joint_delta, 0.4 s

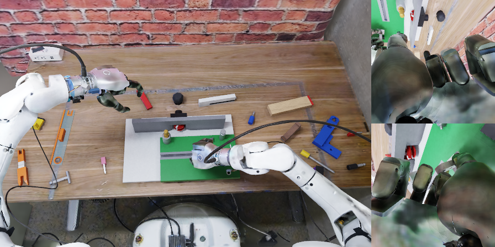R joints -41 -53 -30 -126 -73 45 26, 432 -71 85, 26 -8 -96, -25 -97 1, 15, tips 44 -148 236, 44 -172 237, 32 -140 150, 53 -143 142, 67 -149 120. L joints 20 66 27 -99 2 -32 -43, 534 167 310, -8 -38 -92, 80 -57 17, 45, tips -9 140 240, -10 197 238, 4 149 142, 22 154 132, 41 162 118. Camera 0 22 1123, 48 -2 -88, -5 -100 0

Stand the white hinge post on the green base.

R519521474515475516483485t500500500i500500500 L500500500500500500500499i500500500
